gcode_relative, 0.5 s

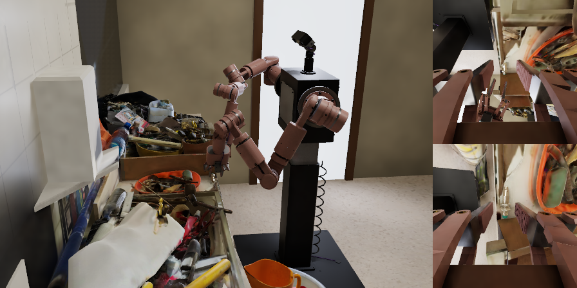R 364 70 78, 24 7 -97, 97 -1 24, 38. L 385 214 99, -1 -60 -80, 100 -1 0, 40. Camera 552 1838 827, -10 -93 -34, -99 10 0

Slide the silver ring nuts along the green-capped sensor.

T1 G91 G1 X11.5 Y-4.8 Z-38.3 A0.6 B0.1 C-0.3 S37.1
T2 G91 G1 X0.0 Y0.0 Z0.0 A0.0 B0.0 C0.0 S40.1
